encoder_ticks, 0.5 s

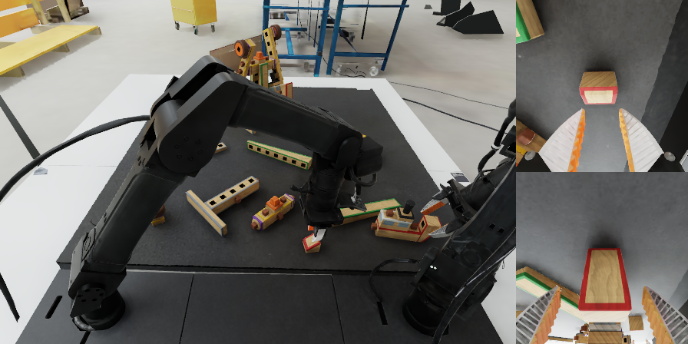R joints -41 103 55 -60 -23 50, 204 -392 62, 9 48 -87, -98 18 -1, 64. L joints -66 129 100 -62 0 16, 170 -112 66, -2 1 -100, -99 -12 1, 27. Camera -218 11 557, 77 0 -64, 1 -100 1
1579,3225,2678,1362,1784,2622,64,1302,3518,3191,1343,2046,2232,27

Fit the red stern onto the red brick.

1582,3229,2681,1351,1782,2627,63,1304,3513,3179,1359,2041,2227,26
